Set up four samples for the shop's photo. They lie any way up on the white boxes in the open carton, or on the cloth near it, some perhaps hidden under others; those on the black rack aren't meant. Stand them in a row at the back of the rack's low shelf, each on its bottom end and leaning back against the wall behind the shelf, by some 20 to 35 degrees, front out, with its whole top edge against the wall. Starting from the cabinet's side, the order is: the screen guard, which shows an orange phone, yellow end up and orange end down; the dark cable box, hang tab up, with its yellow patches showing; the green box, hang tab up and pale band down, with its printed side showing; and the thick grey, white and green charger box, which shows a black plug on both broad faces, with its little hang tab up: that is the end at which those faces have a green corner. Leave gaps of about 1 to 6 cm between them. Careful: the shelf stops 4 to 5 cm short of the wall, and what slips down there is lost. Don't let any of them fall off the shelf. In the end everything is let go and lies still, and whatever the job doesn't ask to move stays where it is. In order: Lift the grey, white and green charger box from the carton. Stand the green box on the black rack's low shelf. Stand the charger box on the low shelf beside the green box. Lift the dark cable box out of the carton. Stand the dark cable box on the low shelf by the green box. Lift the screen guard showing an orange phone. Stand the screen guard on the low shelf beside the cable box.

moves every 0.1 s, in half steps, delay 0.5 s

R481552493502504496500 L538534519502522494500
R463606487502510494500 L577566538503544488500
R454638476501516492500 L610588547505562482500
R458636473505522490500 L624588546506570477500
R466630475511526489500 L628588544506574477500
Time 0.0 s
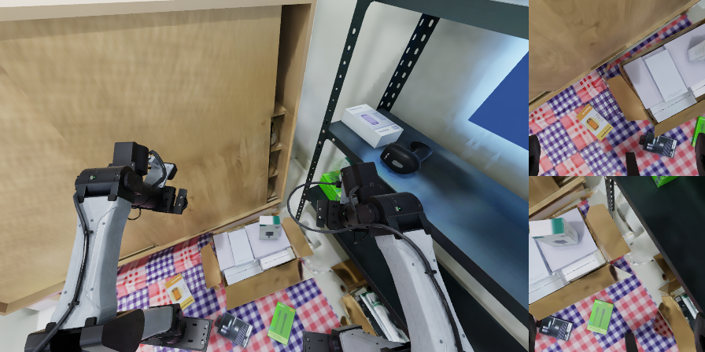C548 R555628330504588547600500491098 L433630341504589545599501490098

R470628476513528491500 L632588539506574475500
R474632474515530489500 L633586533508574475500
R474634474515530489500 L631584529510574475500
R476636472515528489500 L630584523512574473500
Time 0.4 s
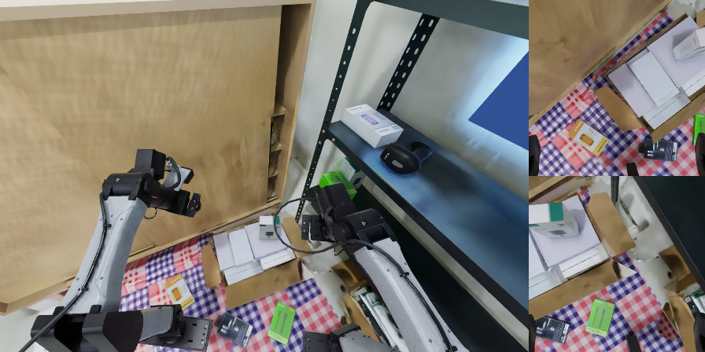C548 R546651328508588546600496492098 L445644349519588544594496466098

R479636470515528489500 L630586519512574473500
R483632467519526490500 L632576523516572473500
R483630467521524492500 L633564529522572472500
R489630463522522494500 L630566523524570470500
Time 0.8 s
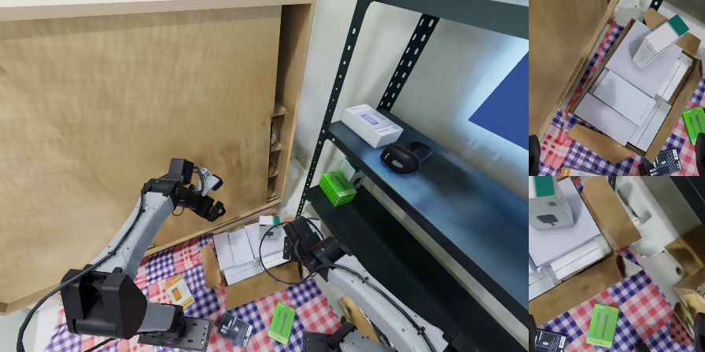C548 R539673324514586549599492486098 L462658357540584538578491438098

R489630463524522494500 L628568520524568470500
R495630462524520496500 L618562518522562470500
R495630462526518498500 L606558519522556472500
R497628464528516502500 L580546522520542474500
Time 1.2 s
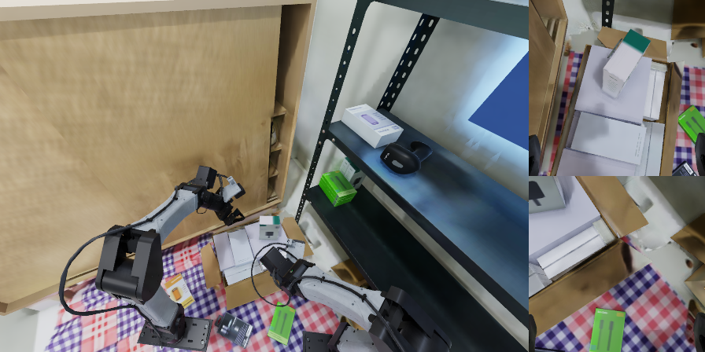C548 R531701318523582552597487478098 L484677364562575524547489412098

R493630464529514506500 L562538521518532478500
R488630471531512510500 L540522521513522483500
R484632473531510516500 L528514522509514485500
R494634474532508517500 L522498518509510487500
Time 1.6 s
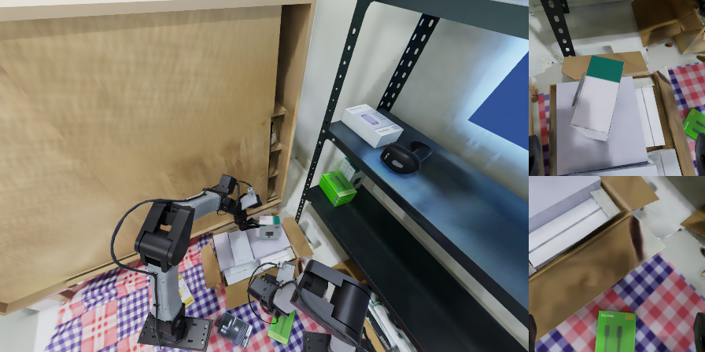C548 R528724311527578556595487473098 L499692367573568509520491402098

R500634474530506518500 L517486515507508489500
R506628477527504516500 L517480513507506489500
R506620479526502518500 L517478513505506490500
R507602485522502518500 L515480511505504490500
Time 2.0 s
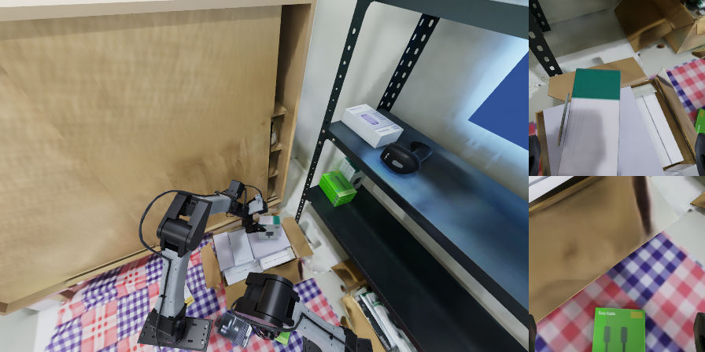C548 R528749303529573562595488470098 L506703369578563502506495400098

R511586489517502517500 L515482511505504490500
R509562493511504513500 L515482509503504492500
R505548494505504512500 L513484507501504492500
R498526498505502510500 L513484507501504492500
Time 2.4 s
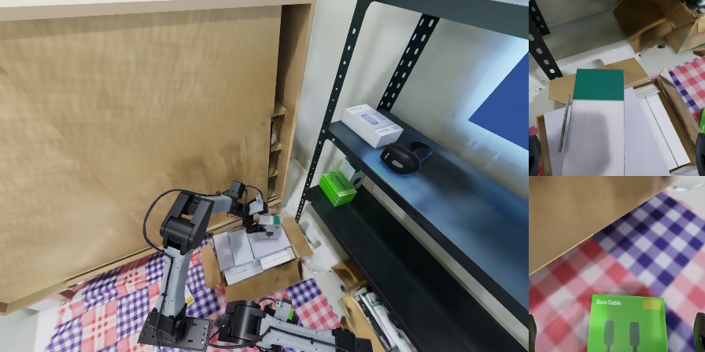C548 R529774297525568569595496469098 L507704369578562501504497400098

R494512500503500508500 L513484507501504492500
R492504501504500506500 L513484507501504492500
R494502500 L513484507501504492500
R494498500 L510486505501504492500
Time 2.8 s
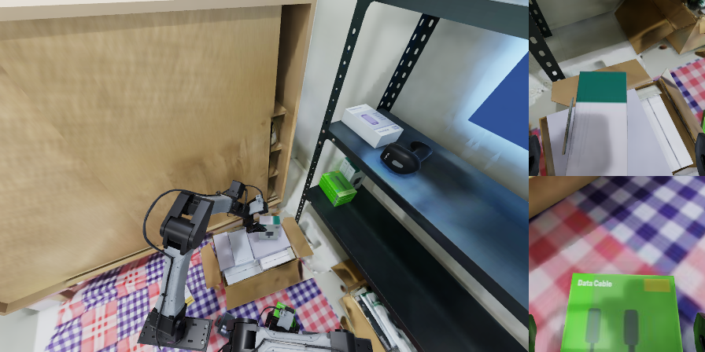C548 R532789295522566572595502468098 L507704370579562502504498400098

R494494500 L508492501502504496500
R494494500 L506498500
R492496501
R492496501
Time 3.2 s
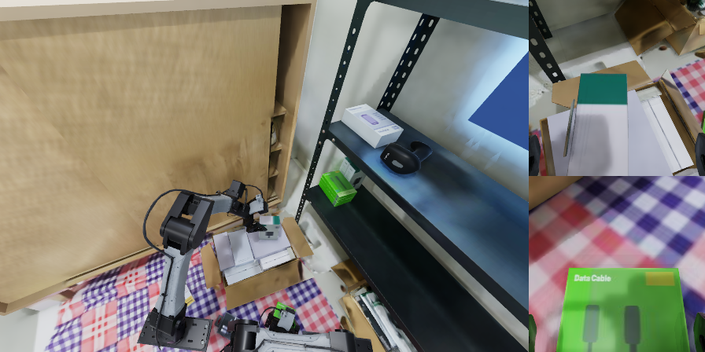C548 R532791294521566572594505468098 L508703370579561502504498400098

R492496501
R490496501
R492496503
R492496503
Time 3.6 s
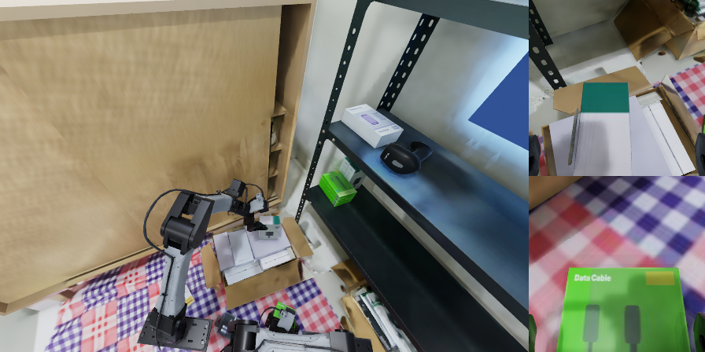C548 R532791294521566572594505467098 L508702371581559501503498400098

R492496503
R492496501
R492496503
R492496503
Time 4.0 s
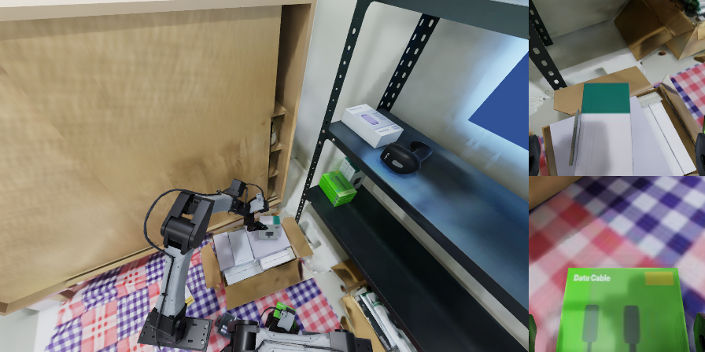C548 R532791294521566572594505467098 L509702371581559501502499400098

R492496503
R492496503
R495498492496498502500 L493506511498498500500
R499502482488496503500 L488512519
R498504476482496503500 L486524523498498504500
R496508474478498504500 L484532521500498506500
R490510479478500504500 L481534518501496508500
R485512483478502506500 L479536514503496510500
R483510487482502505500 L481534514503496510500
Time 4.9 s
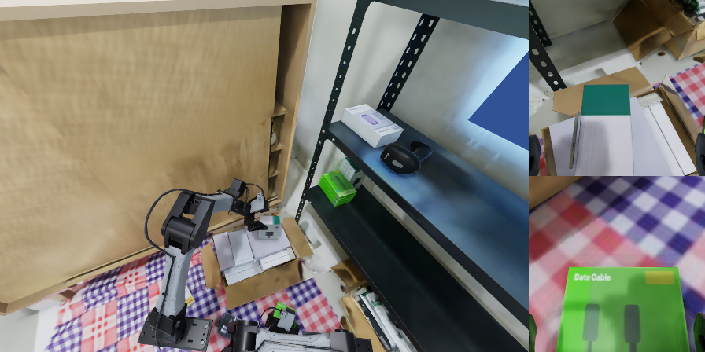C548 R532792294520567572595505468098 L509702371581559500502498400098

R483508491488500503500 L481534516505496510500
R486502495492500503500 L481536516505496510500
R484500499 L481538516505496510500
R486498501 L481538516505496510500
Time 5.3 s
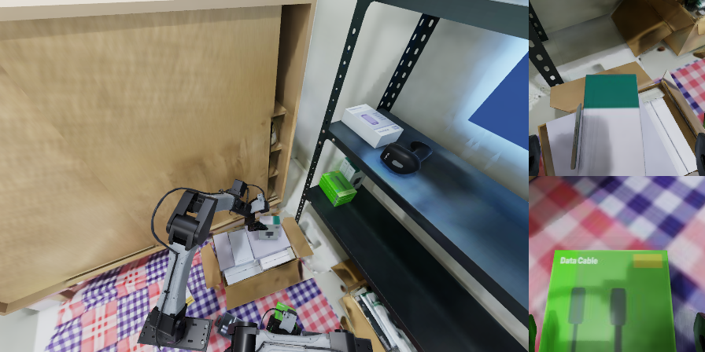C548 R533794290519574565594505467098 L509708372580561498501496400098

R486498501 L481538516505496510500
R486498501 L491522511504498506500
R486498501 L498508506504500502500
R486496501 L501498508
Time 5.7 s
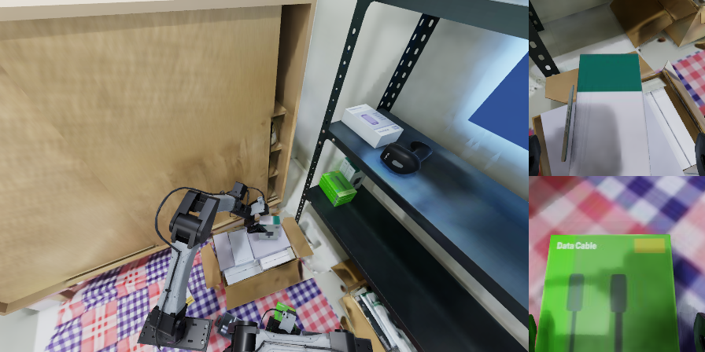C548 R533795289518577561594504467098 L508713372577563498500496400098

R486496501 L499496508
R486496501 L497498508
R486496501 L497498508
R486496501 L495498508
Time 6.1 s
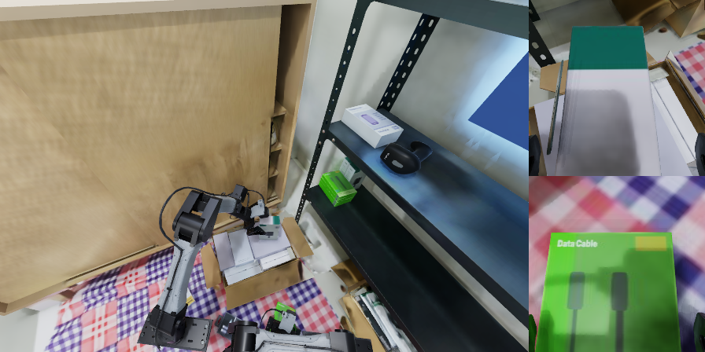C548 R532795289518577561594504467098 L507717372576565497500496400098

R490498503 L495498508
R496498502 L495498508
L497498508
L495498508
L497498506
L497500506
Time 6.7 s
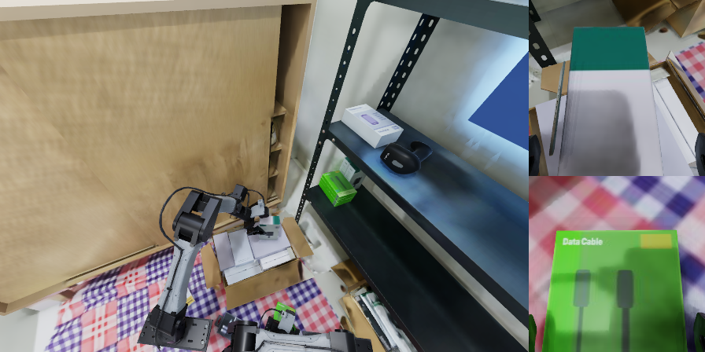C548 R531795289517578561594505467098 L507717372576565498500496400098

L497500506
L497500506
L497500506
L497500506
L496500504
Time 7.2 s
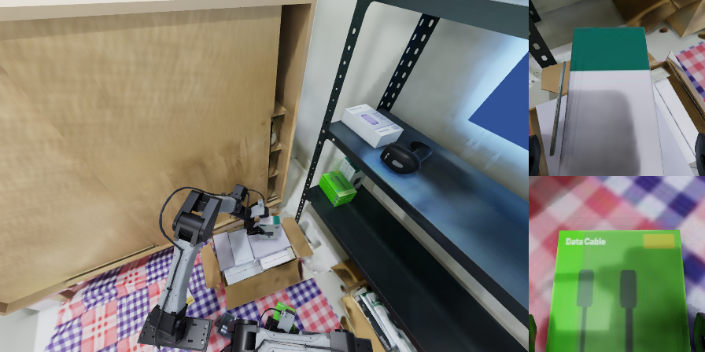C548 R531795289518578561594504467098 L508717373576565498500497400098

hold
hold
L498500500502500502494
L498500500500500502494
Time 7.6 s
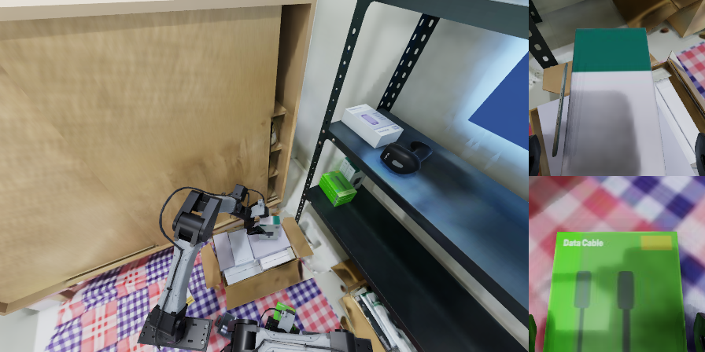C548 R531794289518578560594504467098 L508717373576565498500497400098

L498500500500500500488
L498498500500500500488
L500498498500500500488
L500498498500500500488
L500500498500500500488
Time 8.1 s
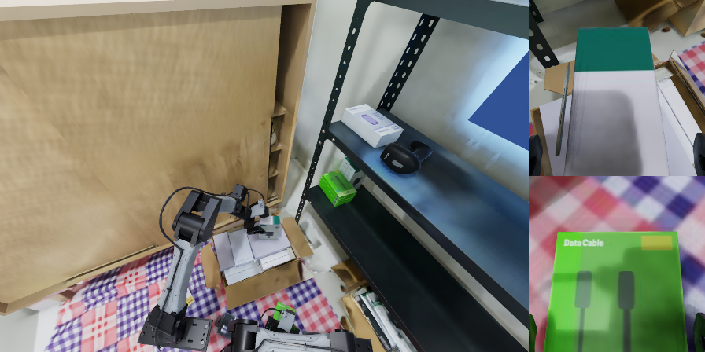C548 R531794289518578560594504467098 L507717373576565499500498400093

L500498498500500500488
L498500498500500500488
L498500498500500500488
L500500498500500500488
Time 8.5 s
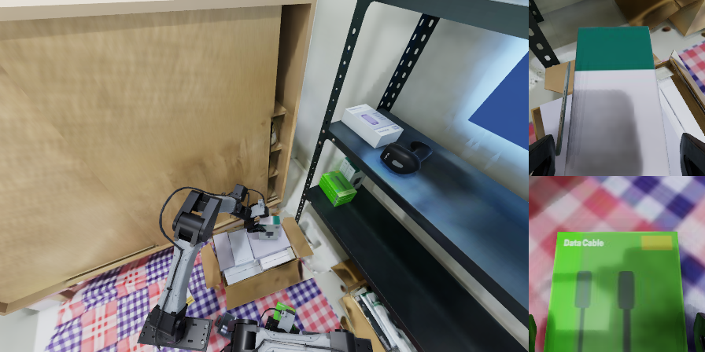C548 R531794289518578560594504467098 L507717373576565499500498400076

L500500498500500500488
L498500496498500500488
L498500496498500500488
L500500496498500500488
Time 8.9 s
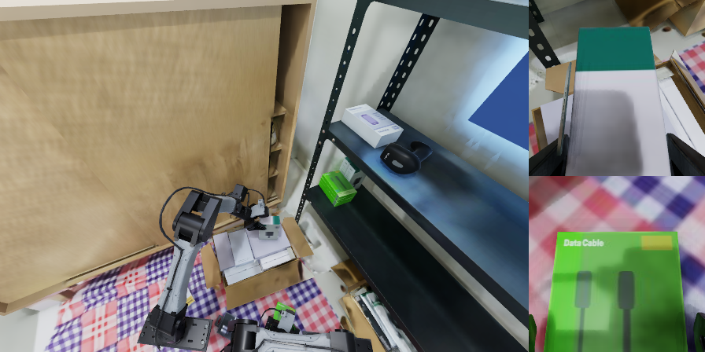C548 R531794289518578560594504467098 L507717373576565499500498400055

L498500496498500500488
L498500496498500500488
L498500496498500500494
L498500496498500500494
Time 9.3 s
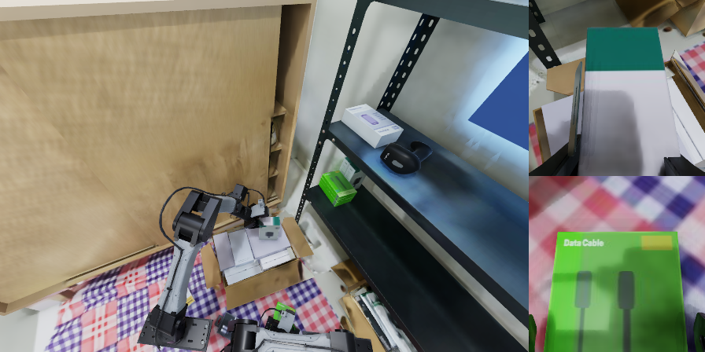C548 R531794289518578560594504467098 L508717374576565499500499400040

R506508498498500498500 L500500496498500500494
R514516495494500498500 L498500496498500500504
R513522489486502499500
R517528483478502500500
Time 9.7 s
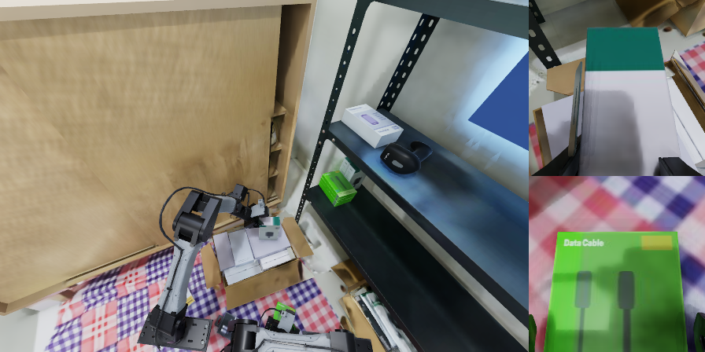C548 R531794289518578560594504467098 L508717374576565499500499400038

R518530476472500498500
R520532472468500497500
R521534466464500497500
R517536462462500499500
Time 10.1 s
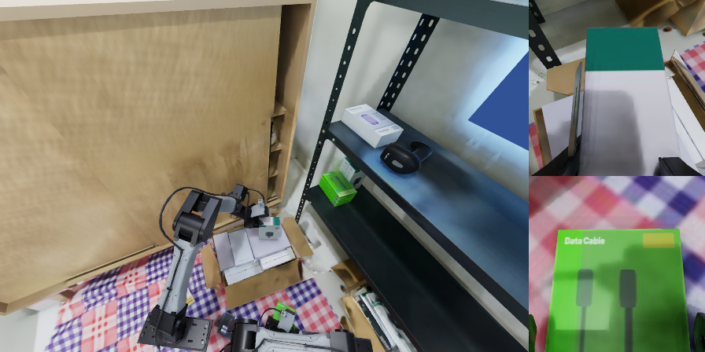C548 R531795289517579559594505466098 L508717374576565499500499400038

R508524471472498500500
R499514482484496501500
R501508488492496499500
R503506492496496498500
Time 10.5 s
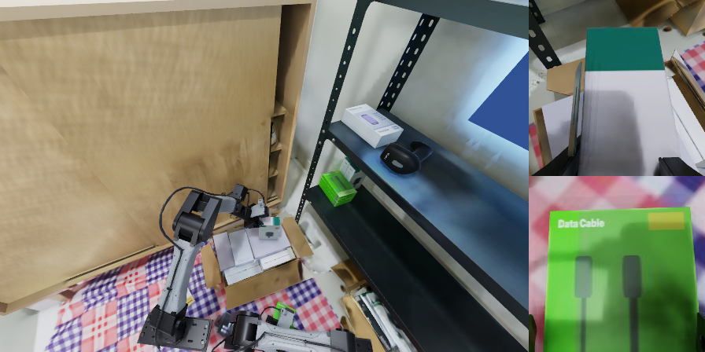C548 R530798287516585550593504464098 L508717374576565499500499400038

R503504494
R504504496
R506504496
R506504496
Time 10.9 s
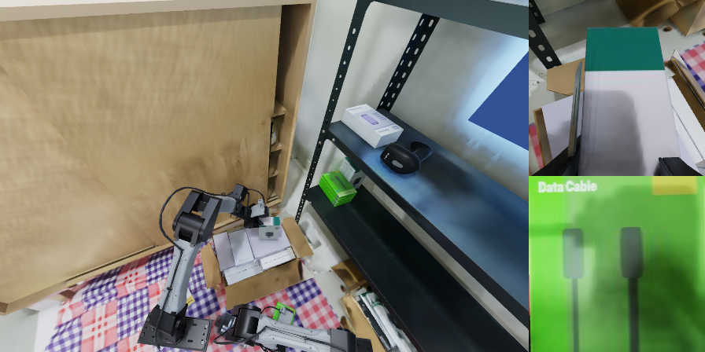C548 R529801285514591539593502463098 L508717374576565499500499400038

R506504496
R506504496
R506504496
R506504496
R506504498
R506504498
R506504498
R506504498498500498494
R506502498498500498494
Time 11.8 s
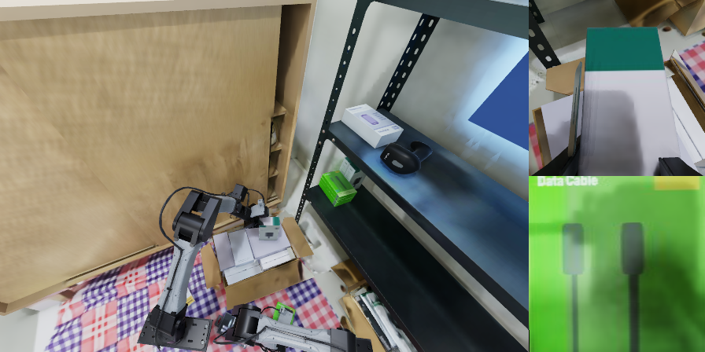C548 R528801284513592538593501464098 L507717373576565499500499400038

R504502498500500498488
R504502498500500500488
R502502498500500500488
R504502500500500500488
R506502500500500498494
R506502500500500498494
R496478500500500500494 L502470506502500500500
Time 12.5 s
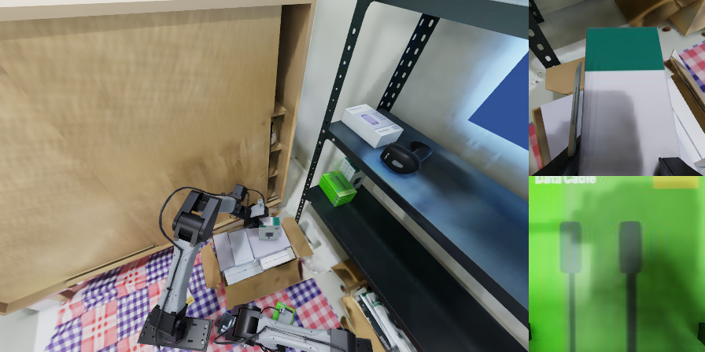C548 R528801284513592538593501464088 L507717373576565499500499400038

R486452501500500504504 L505442512
R495412508502502500500 L500410502496494498500
R497388518506506496500 L498382500496488494500
R513372531509510489500 L496348500491478489500
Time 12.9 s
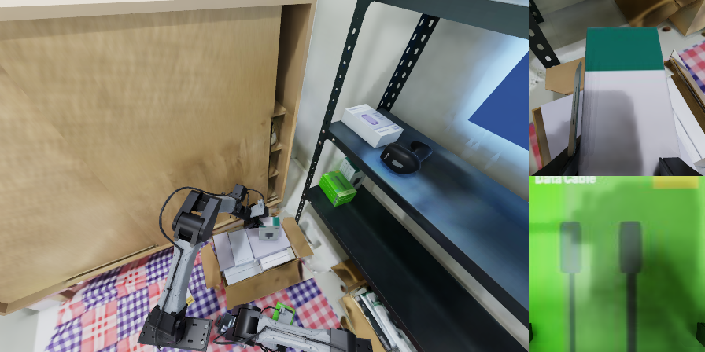C548 R528801284513592538593501464088 L507717373576565499500499400038

R526368544515514485500 L491332493481468486500
R539364559520516480500 L485330485468458483500
R544360569522516478500 L482332477458452479500
R547360578526516480500 L484340473454450478500
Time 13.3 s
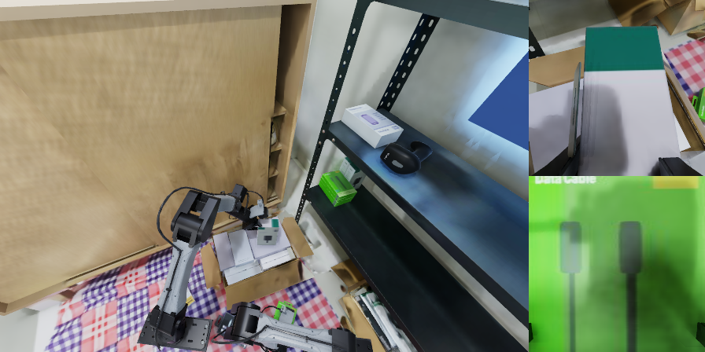C548 R529792284515592537593500464088 L506714369574567494502489401038

R547360582526514480500 L484348471452450478500
R555362586528514478500 L486362473456454478500
R559362587528512478500 L486372475458458479500
R565366589528510478500 L493410487473472484500
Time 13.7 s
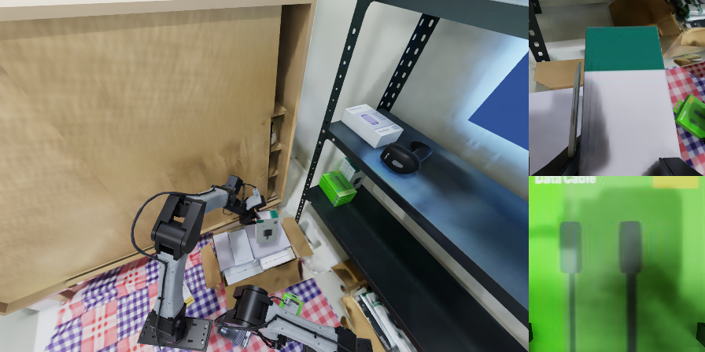C548 R534770289526589538589493456088 L503693365576565498518476405038

R571366586526510476500 L500442496487484487500
R583368582524510472500 L504466502495494490500
R585368581524510472500 L504474504501498492500
R595370577522510470500 L505466510507500491500
